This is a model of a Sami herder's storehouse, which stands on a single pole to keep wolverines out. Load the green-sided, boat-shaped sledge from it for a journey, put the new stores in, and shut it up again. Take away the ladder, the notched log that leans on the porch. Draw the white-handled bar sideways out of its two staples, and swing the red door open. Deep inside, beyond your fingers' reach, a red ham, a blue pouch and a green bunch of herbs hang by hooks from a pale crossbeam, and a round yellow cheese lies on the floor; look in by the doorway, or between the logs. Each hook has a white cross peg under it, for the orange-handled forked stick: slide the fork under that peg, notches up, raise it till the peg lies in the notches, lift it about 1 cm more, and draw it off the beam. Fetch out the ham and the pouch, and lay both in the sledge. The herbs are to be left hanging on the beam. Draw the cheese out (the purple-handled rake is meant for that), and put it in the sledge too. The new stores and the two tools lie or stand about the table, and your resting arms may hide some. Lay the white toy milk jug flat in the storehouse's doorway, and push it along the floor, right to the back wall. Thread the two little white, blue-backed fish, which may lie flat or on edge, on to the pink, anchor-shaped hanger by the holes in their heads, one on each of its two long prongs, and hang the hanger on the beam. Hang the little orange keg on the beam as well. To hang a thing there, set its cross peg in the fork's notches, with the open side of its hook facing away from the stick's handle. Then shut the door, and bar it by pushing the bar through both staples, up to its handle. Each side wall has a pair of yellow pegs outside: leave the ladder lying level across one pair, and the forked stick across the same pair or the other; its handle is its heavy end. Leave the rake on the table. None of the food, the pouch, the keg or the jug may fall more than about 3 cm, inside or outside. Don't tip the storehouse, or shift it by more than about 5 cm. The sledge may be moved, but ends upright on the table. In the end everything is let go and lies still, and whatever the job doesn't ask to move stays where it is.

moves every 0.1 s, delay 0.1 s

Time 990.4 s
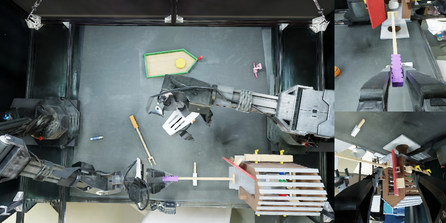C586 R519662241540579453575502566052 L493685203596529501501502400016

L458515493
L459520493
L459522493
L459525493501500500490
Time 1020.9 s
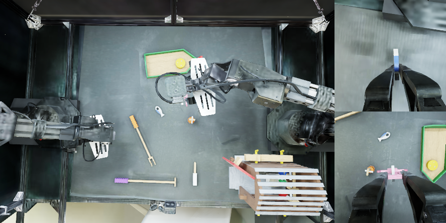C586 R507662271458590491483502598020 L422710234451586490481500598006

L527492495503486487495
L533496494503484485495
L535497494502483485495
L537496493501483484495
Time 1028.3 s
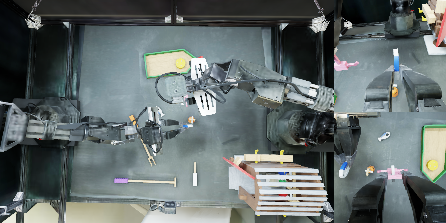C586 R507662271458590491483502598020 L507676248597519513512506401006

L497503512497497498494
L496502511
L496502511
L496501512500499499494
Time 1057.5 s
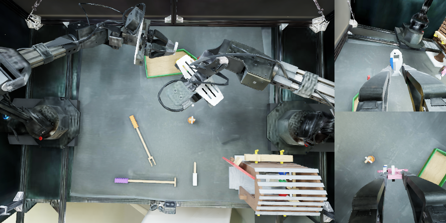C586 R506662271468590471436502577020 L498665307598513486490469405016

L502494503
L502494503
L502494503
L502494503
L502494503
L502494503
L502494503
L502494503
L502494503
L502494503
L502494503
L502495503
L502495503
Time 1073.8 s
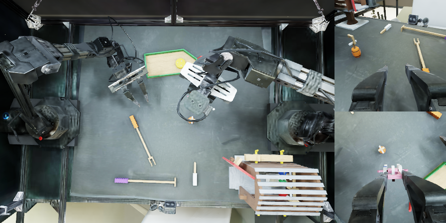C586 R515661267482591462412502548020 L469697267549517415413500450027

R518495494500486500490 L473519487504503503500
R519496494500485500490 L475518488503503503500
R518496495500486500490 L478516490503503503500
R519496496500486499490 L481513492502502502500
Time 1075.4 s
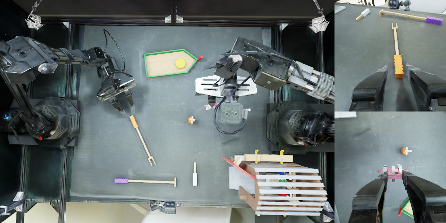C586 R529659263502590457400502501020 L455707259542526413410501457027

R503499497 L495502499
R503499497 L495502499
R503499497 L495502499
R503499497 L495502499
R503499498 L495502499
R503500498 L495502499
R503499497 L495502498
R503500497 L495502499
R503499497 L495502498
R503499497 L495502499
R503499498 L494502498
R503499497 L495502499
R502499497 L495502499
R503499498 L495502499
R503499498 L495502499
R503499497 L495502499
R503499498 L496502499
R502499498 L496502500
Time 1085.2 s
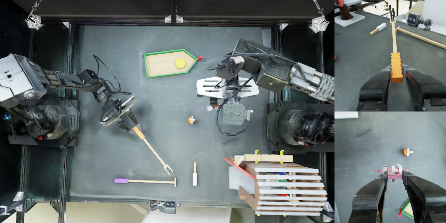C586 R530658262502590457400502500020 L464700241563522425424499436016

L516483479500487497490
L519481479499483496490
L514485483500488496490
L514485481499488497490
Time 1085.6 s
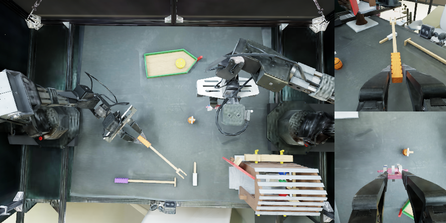C586 R530658262502590457400502500020 L470695234576519438437500423016

L517483485499485497490
L518480476499484496490
L517480475499484496490
L517480477498484497490
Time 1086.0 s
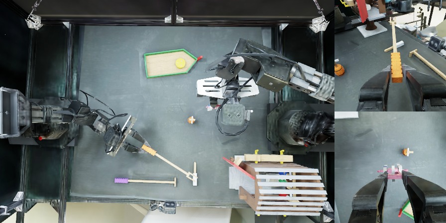C586 R530658262502590457400502500020 L475690225586516452452501413016

L518480479498484497490
L520477477497482496490
L523474475497481496490
L525474474496483496490
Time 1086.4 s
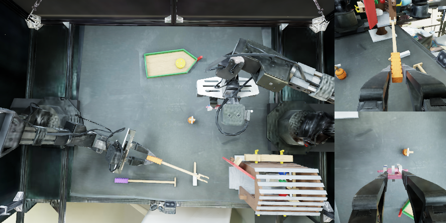C586 R530658262502590457400502500020 L481686217594514470470502405016

L526476477496486496490
L519482486497491497490
L520489491498495499490
L521491493
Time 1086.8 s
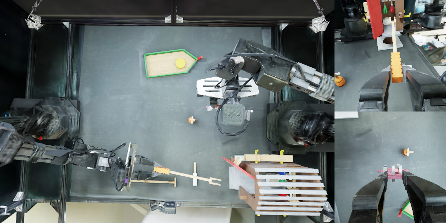C586 R530658262502590457400502500020 L487680210598511484484500401016

L522492494
L516493496
L515493499
L515492498
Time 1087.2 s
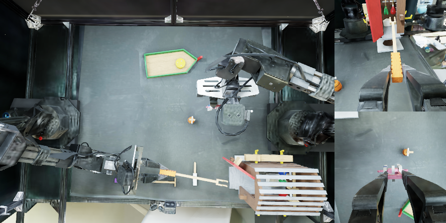C586 R530658262502590457400502500020 L491679209598511485485499401016

L515493498
L514493498
L514493498
L514492498
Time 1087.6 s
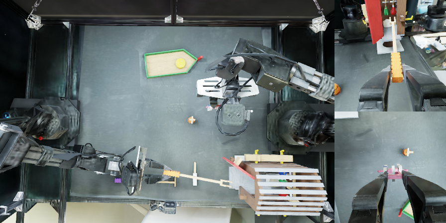C586 R530658262502590457400502500020 L495679208598511486486499401016

L513492498
L510492499
L507493499
L506493499
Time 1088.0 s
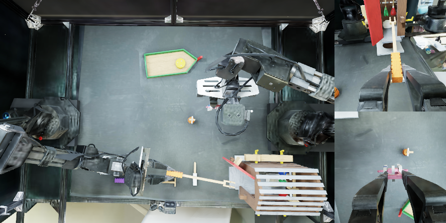C586 R530658262502590457400502500020 L497679208598512486486499401016

L506493499
L506492499
L506492499
L505493499
L505493499
L505493499
L505493499
L505493499
L505494500
L503496500
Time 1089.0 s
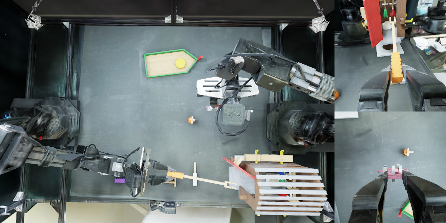C586 R530658262502590457400502500020 L498678208598511485485499401016

L502498500
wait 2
L504499500
L508499500
L516500500
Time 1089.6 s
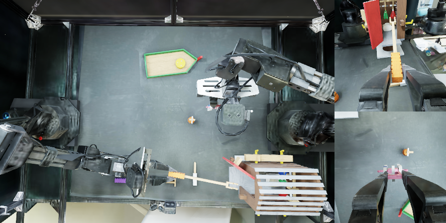C586 R530658262502590457400502500020 L499677208598510485485499401016

L523499499
L527498499500499499490
L528498499
L528498498
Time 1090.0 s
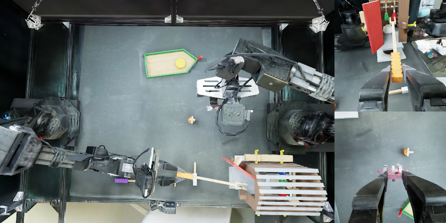C586 R530658262502590457400502500020 L507677207599510486486499401016

L528498498
L526497496
L524497495
L522496492
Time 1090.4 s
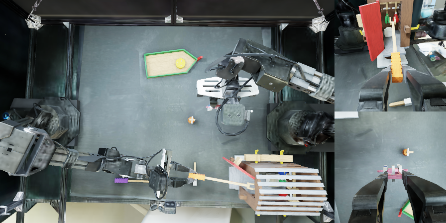C586 R530658262502590457400502500020 L516678206599510486486499401016

L520496492
L513495495
L511497496
L511496496
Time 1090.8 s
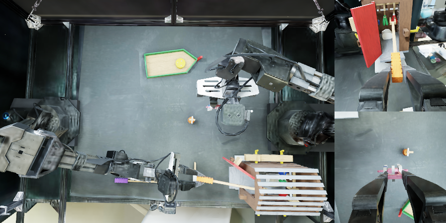C586 R530658262502590457400502500020 L522678204599510486486500401016

L509496497
L508496498
L508496497
L508495498
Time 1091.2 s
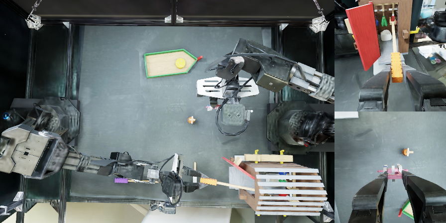C586 R530658262502590457400502500020 L524678203598510486486500401016

L508494497
L508495497
L508495498
L505495499
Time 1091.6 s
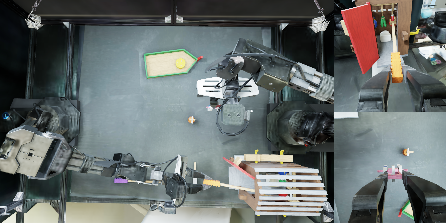C586 R530658262502590457400502500020 L527678202598510486486500401016

L503495500
L502495501
L501494500
L501494500
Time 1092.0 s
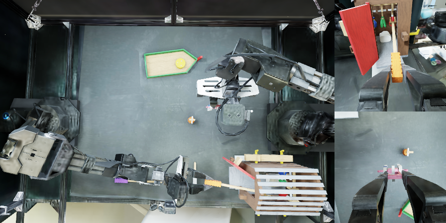C586 R530658262502590457400502500020 L528678201598510486486500401016

L501495500
L501494500
L501494500
L501494500
L501494501
L500496500
L500496501
L500496501
L500495501
L499496500
L499496500
L499495500
L499496500
L499496500
L499496500
L499496500
L500495500
L500495501
L500498500
L500498500
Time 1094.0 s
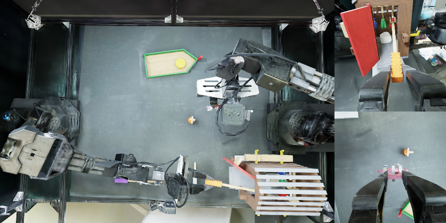C586 R530658262502590457400502500020 L529678201599510486486500401016

hold
L500498499
L501497499
L503497499
L504497499
L505497498
L507498499
L507499499
L507501499
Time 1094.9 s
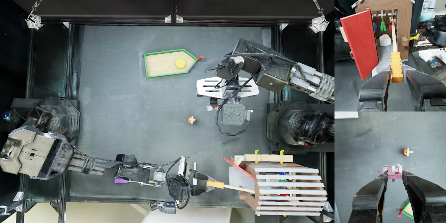C586 R530658262502590457400502500020 L530675201599509486486499401016

L505505499
L503507499
L502509500
L502509499
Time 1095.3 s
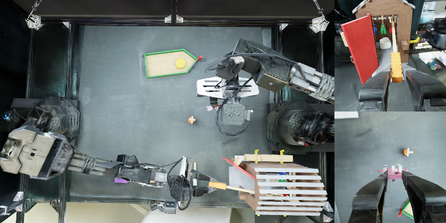C586 R530658262502590457400502500020 L531674201599508486486499401016

L502509500
L502509500
L502509500
L502509500
L502509500
L502507499
L501505499
L501503500
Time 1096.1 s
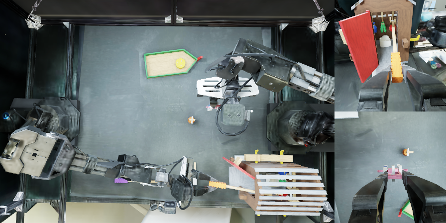C586 R530658262502590457400502500020 L531675201599509486486499401016

L500502500
L500502500
L500502500
L500502500
L500502500
L500502500
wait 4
L501500500
L502501499
L504501499
L507500499
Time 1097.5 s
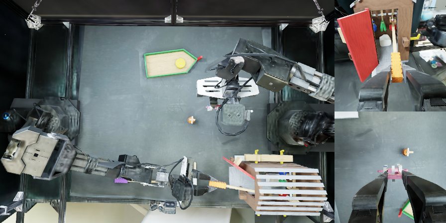C586 R530658262502590457400502500020 L532676201599509486486499401016

L508500499
L508500499
L508500499
L508500499
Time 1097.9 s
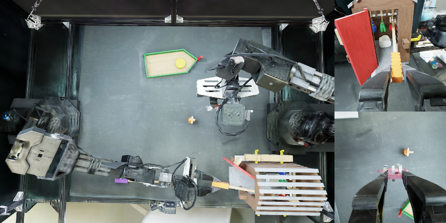C586 R530658262502590457400502500020 L534677200599509486486499401016

L508499498
L508499499
L508499499
L508500499
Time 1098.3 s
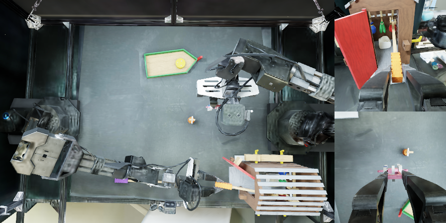C586 R530658262502590457400502500020 L536677200599509486486499401016

L508498499
L508498499
L506498499
L503498500
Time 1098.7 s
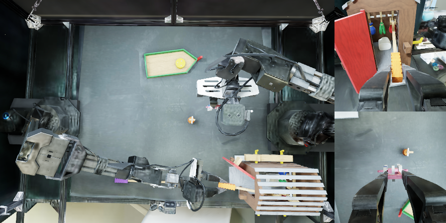C586 R530658262502590457400502500020 L539677199599510486486499401016

L501498500
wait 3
L501498499
L501498499
hold
hold
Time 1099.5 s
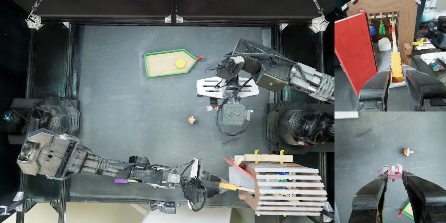C586 R530658262502590457400502500020 L540677199599509486486499401016

hold
L499498500
L499497500500501499490
L500494500
L500492501
L499492501499500499490
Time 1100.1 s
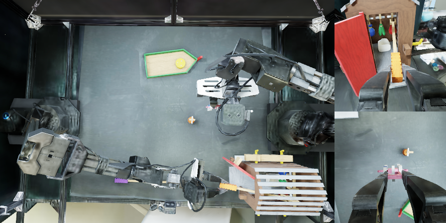C586 R530658262502590457400502500020 L540676199598509485485500401016

L499491501
L499489501
L498489501
L498487501498499498490
L497486501498500498490
L496485500
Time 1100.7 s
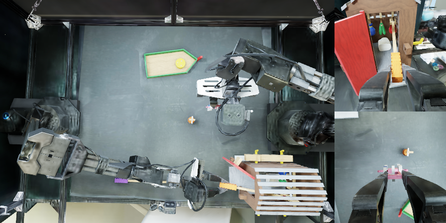C586 R530658262502590457400502500020 L540677199598510485485500401016

L496484500
L496486501
L496488501
L497489501
